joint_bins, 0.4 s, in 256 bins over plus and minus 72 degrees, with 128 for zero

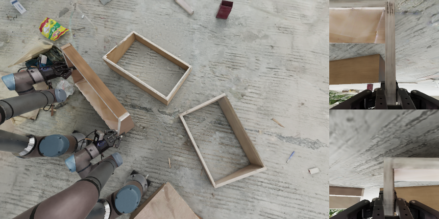R joints 152 -73 152 -186 -148 72, 235 12 95, 82 -26 -50, 30 95 0, 19. L joints 126 -78 141 -198 -134 36, 412 478 186, 82 -26 -50, 30 95 0, 19. Camera 345 -234 1038, 16 10 -98, 54 -84 0

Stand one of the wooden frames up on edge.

128 128 128 127 128 128 0 128 128 128 129 128 128 0
